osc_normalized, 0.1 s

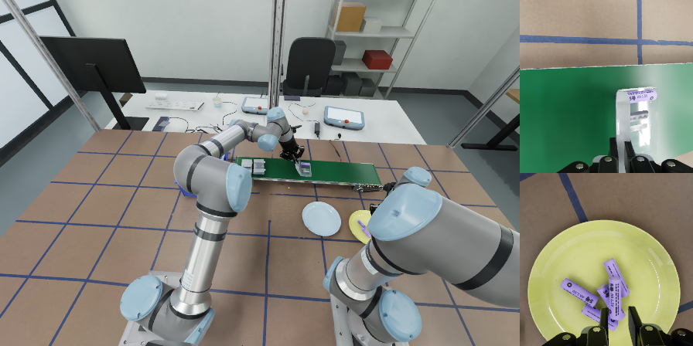R 376 -486 84, -3 2 -100, -38 -92 0, 21. L 678 -130 134, -1 -42 -91, -2 -91 42, 9. Camera -115 29 936, 66 3 -75, 6 -100 2

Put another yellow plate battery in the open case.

[-0.001, 0.001, -0.037, -0.001, -0.016, 0.000, 0.51, 0.000, 0.000, 0.000, 0.000, 0.000, 0.000, 0.99]
